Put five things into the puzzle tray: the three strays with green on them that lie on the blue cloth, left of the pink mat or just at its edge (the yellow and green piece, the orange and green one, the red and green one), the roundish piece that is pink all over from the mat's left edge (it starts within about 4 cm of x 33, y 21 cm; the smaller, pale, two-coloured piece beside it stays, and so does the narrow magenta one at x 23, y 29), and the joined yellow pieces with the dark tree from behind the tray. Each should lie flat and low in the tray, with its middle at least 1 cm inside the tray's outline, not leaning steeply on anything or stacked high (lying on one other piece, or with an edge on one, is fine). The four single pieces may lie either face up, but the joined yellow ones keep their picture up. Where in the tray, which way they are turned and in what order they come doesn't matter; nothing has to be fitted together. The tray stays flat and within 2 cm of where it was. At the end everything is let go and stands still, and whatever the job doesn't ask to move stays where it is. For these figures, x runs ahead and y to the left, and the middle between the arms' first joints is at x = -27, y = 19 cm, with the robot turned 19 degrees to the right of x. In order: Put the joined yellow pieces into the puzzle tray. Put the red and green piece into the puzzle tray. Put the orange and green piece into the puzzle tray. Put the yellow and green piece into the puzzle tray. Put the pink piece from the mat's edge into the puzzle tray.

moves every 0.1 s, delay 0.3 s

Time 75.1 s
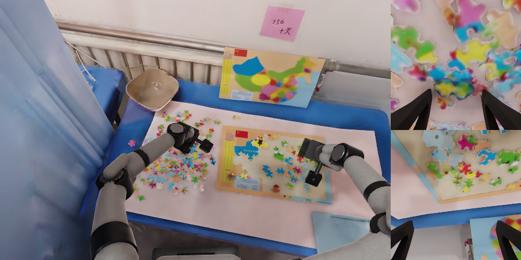C561 R616737359518590539409500542089e600640271 L496773382499600500455499411052e452685313

L501504497500500500493
L501504498500501500493
L501504498500501500493
L501503498500501499493
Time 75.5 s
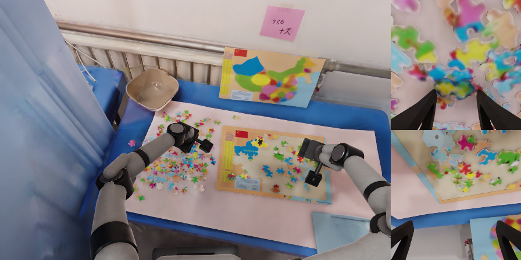C561 R616737359518590539409500542089e600640271 L496773382499600500455499411042e452685313

L502503498500501499493
L501504498500501500493
L501504498500501500493
L502503497500501499494
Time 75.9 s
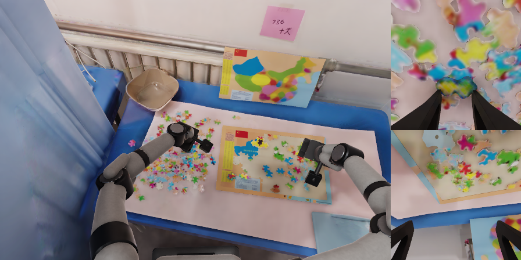C561 R616737359518590539409500542089e600640271 L496773382499600500455499411030e452685313

L502503497
L501504497
L501504498
L501503498
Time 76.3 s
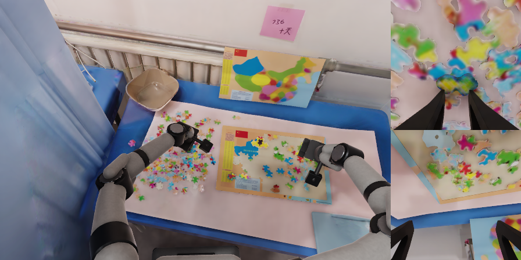C561 R616737359518590539409500542089e600640271 L496773383499600500455500411024e451684313

L502503497
L503499498
L503495499
L505481498
L508466497
L505472502
L500485505
L497497501
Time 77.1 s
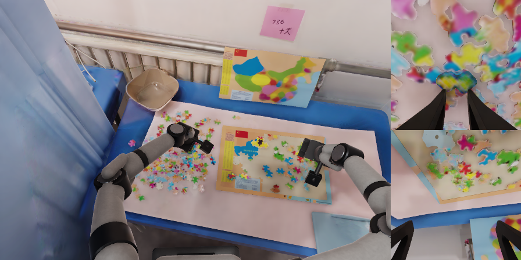C561 R616737359518590539409500542089e600640271 L498769380500600499453499412023e450683312

L498499500
hold
L501498499
hold
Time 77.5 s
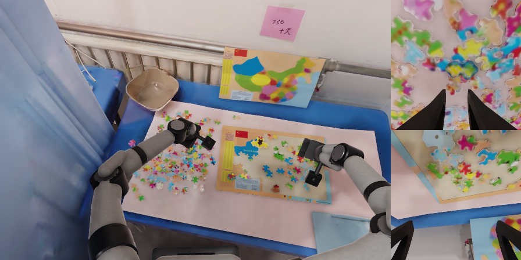C561 R616737359518590539409500542089e600640271 L498765382500600501453501412023e449680313

hold
hold
L501503499500500500530
L502507497500500500530
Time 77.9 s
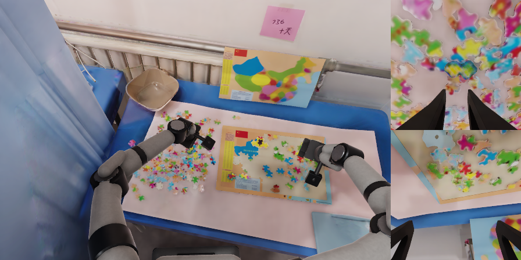C561 R616737359518590539409500542089e600640271 L498765382499600500454500411023e449680313

L502506498500500500517
L502508498
L504507498
L504508498
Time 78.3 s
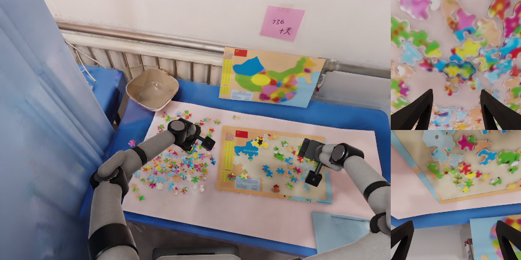C561 R616737359518590539409500542089e600640271 L498766381499600499454499411052e449681312

L502506500
L502505501
L502505500
L503506499
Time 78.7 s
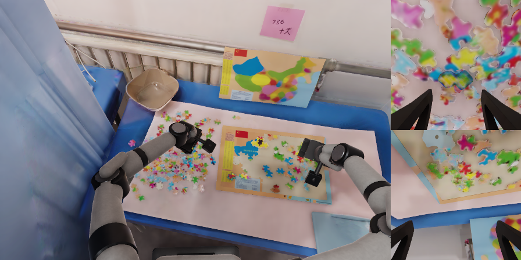C561 R616737359518590539409500542089e600640271 L499768379500600498454498411052e450682312

L503506499501501500500
L504505500
L503505500
L502505501
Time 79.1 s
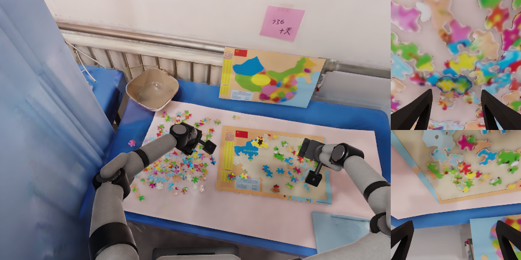C561 R616737359518590539409500542089e600640271 L500770379499600499454498411052e450683312

L501504501
L501503502
L501504502
L502504501
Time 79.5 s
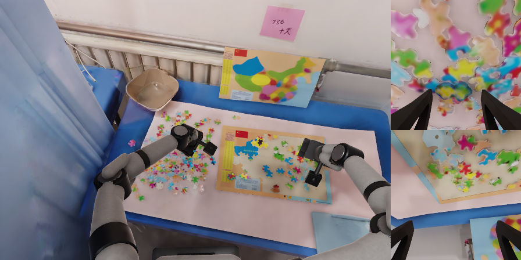C561 R616737359518590539409500542089e600640271 L500771378499600499454498411052e451684312

L502504501
L502503502
L501504501
L500504501
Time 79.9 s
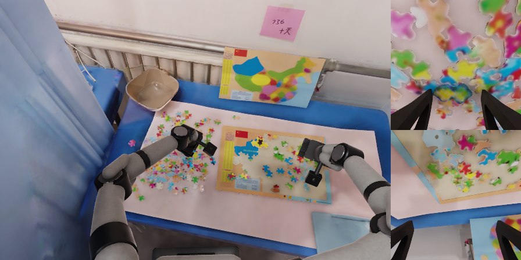C561 R616737359518590539409500542089e600640271 L500772378499600499454498411052e451684312

L500504500
L500504500
L500504499
L501504499
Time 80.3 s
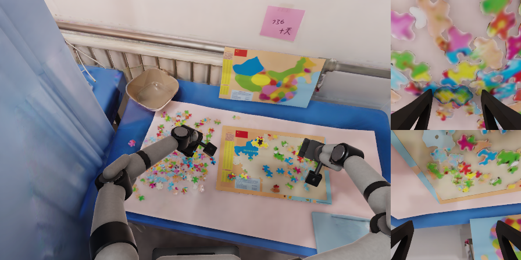C561 R616737359518590539409500542089e600640271 L500773379499600499454499411052e451685312

L501504499
L501504499
L501504499
L500504499
L500503499
L501503499
L501503499501501499495
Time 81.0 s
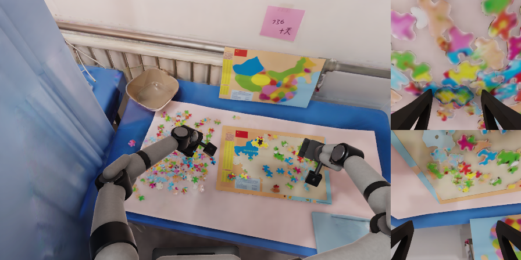C561 R616737359518590539409500542089e600640271 L500773379499600499454499411052e451685312

L501503499501501499495
L500504498500501500493
L499503498499501500493
L500503498499501500493
L500503498499500500493
L499503498500500500493
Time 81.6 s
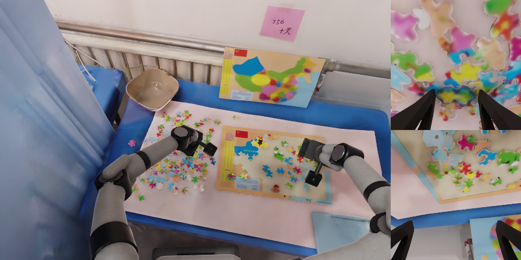C561 R616737359518590539409500542089e600640271 L501773379500600501453500411042e451685312

L498504498500500500493
L499503498499500500493
L499503498499500500495
L499503498499500500495
